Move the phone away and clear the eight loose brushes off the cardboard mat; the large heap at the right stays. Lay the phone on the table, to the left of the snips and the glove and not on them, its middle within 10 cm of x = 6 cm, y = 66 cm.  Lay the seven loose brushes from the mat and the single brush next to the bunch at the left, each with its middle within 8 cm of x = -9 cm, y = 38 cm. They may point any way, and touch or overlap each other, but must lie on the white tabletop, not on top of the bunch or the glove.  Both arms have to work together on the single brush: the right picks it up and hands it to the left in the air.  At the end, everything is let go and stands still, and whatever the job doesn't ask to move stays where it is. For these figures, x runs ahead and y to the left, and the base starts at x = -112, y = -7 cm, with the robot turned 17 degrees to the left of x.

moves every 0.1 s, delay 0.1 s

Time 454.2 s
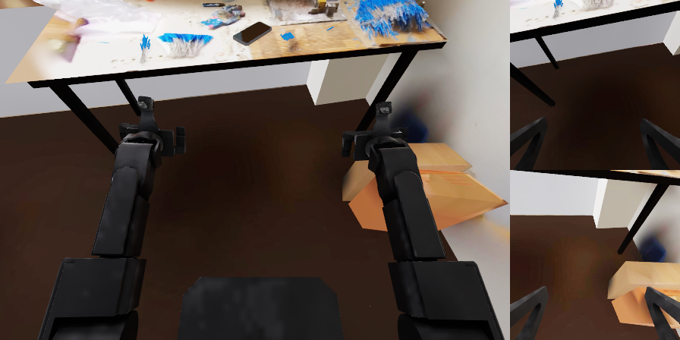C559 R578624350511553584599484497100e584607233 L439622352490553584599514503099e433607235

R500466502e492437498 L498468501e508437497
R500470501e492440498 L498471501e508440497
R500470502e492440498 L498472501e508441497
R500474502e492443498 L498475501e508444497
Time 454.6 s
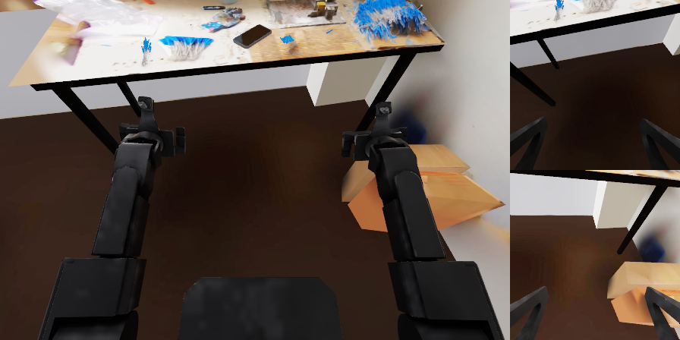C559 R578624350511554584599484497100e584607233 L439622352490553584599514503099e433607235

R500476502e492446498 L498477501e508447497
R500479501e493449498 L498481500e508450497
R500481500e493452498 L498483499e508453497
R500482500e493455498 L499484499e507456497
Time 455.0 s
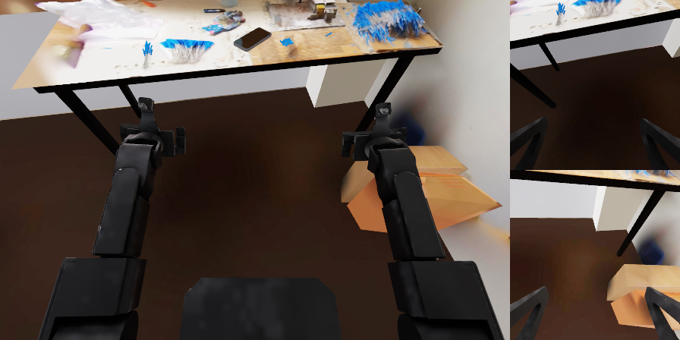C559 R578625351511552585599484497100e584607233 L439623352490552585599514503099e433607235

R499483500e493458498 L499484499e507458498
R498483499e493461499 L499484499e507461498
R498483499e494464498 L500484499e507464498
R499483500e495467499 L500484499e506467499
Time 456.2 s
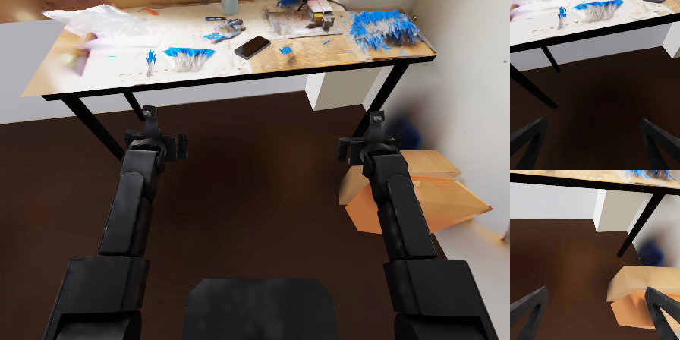C559 R578631351511552585599484497100e582608233 L439628353490552585599514503099e434608235

R499494499 L501495499
R499496500 L501497500
R499498500
R499498500
R499497501
R499498501
hold
hold
R499498500
R499498500
R500498500
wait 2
B505501498
B510502497
B514502495
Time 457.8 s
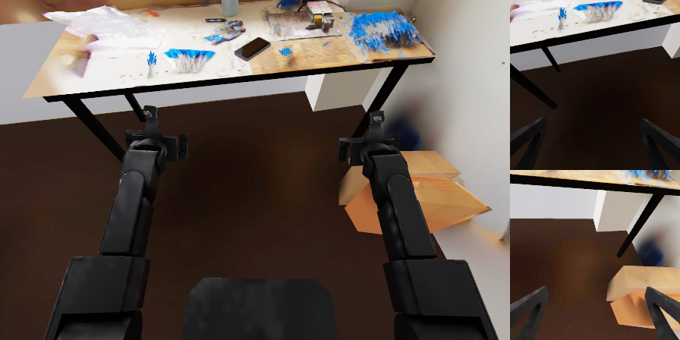C559 R578631351511553584599484497100e582608234 L439629353490552585599514503099e434607235

B518503495
B520503494
B520504494
B520504494
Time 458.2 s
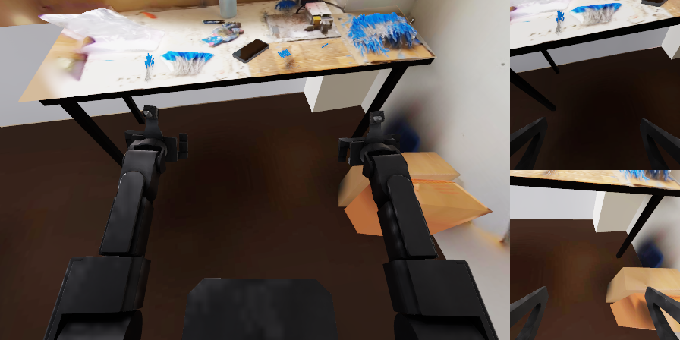C559 R578631351511553584599484497100e582608233 L439629353490552585599514503099e434607235

B520504494
B520504494
B520504494
B520504494
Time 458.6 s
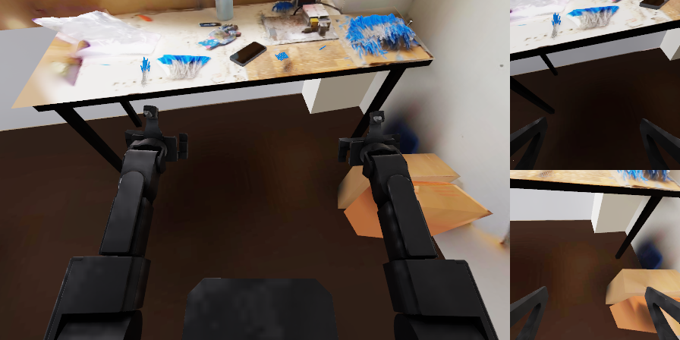C559 R578631351511553584599484497100e582608233 L439629353490552585599514503099e434607235

B520504494
B520504494
B520504494
B520504494
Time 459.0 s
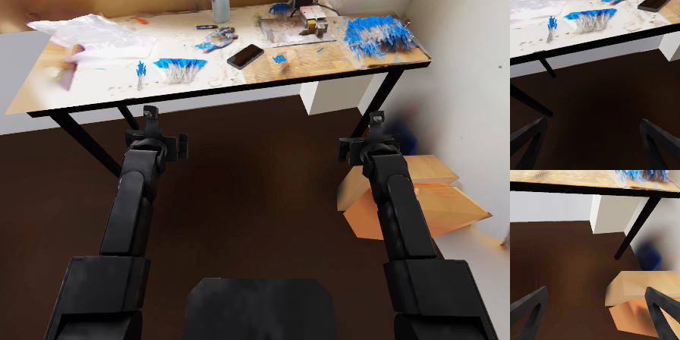C559 R578631351511553584599484497100e582608233 L439629353490552585599514503099e434607235

B520504494
B520504494
B520504494
B520504494
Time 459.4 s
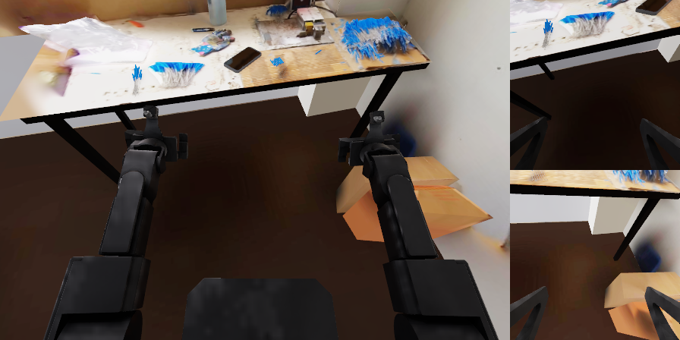C559 R578631351511553584599484497100e582608233 L439629353490552585599514503099e434607235

B520504494
B520504494
B520504494
B520504494
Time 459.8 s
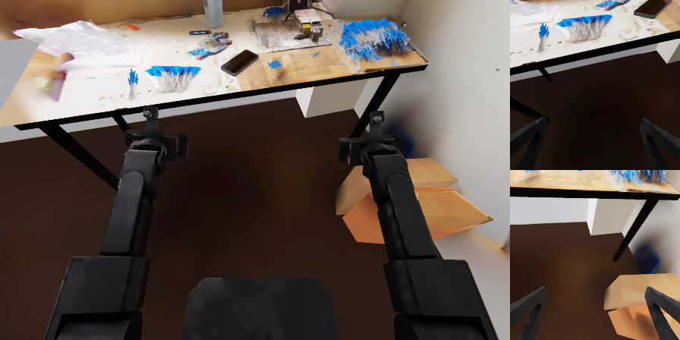C559 R578631351511553584599484497100e582608233 L439629353490552585599514503099e434607235

B520504494
B520504494
B519504494
B519504494
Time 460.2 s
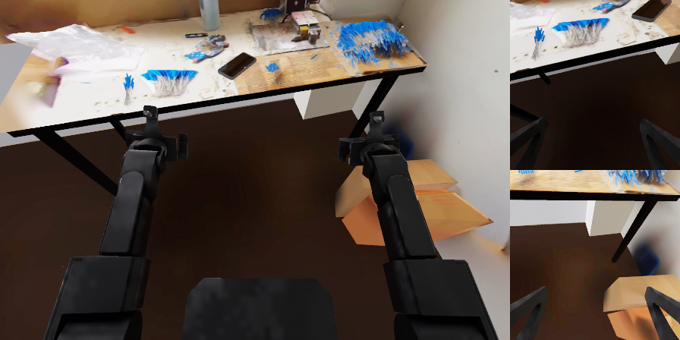C559 R578631351511553584599484497100e582608233 L439629353490552585599514503099e434607235

B519504494
B520504494
B520504494
B520504494
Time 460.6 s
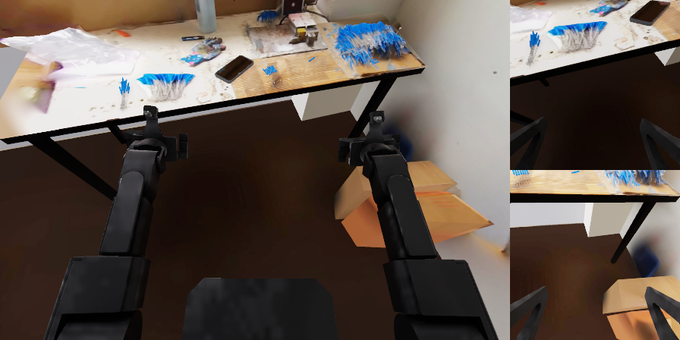C559 R578631351511553584599484497100e582608233 L439629353490552585599514503099e434607235

B520504494
B520504494
B520504494
B520504494
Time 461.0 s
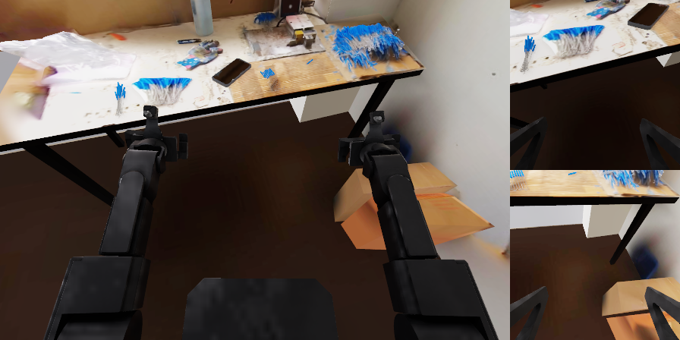C559 R578631351511553584599484497100e582608233 L439629353490552585599514503099e434607235

B520504494
B520504494
B520504494
B519504494
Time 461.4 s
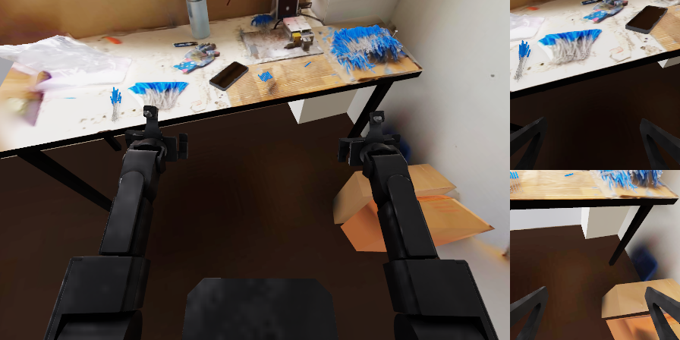C559 R578631351511553584599484497100e582608233 L439629353490552585599514503099e434607235

B519504494
B519505494
B520505494
B520505494
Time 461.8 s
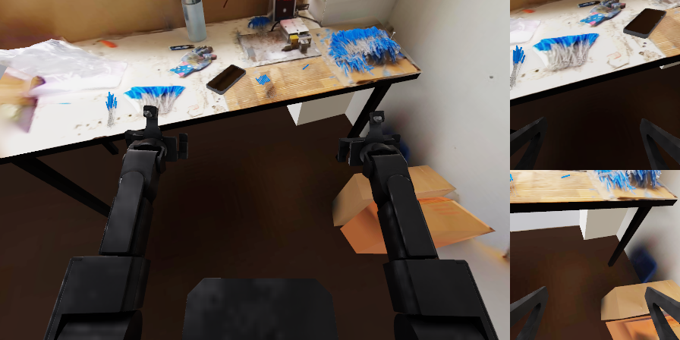C559 R578631351511553584599484497100e582608233 L439629353490552585599514503099e434607235

B520504494
B520504494
B520504494
B520504494
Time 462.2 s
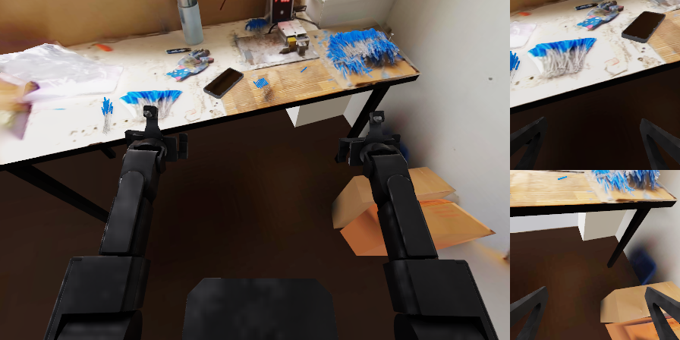C559 R578631351511553584599484497100e582608233 L439629353490552585599514503099e434607235

B520504494
B520504494
B520504494
B519504494
